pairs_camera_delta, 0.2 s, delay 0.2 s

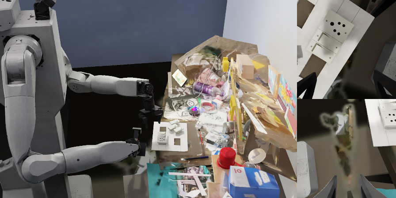R -56 260 1810, 9 18 98, 99 7 -11, 31. L 24 139 1957, 17 94 28, -88 27 -39, 79. Base. Camera 1307, 0 -83 -56

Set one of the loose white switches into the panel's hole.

L: rotation rx=+0.0 ry=+0.0 rz=-0.1 grip=+1 | base forward=+19 left=-3 turn_left=+0.4
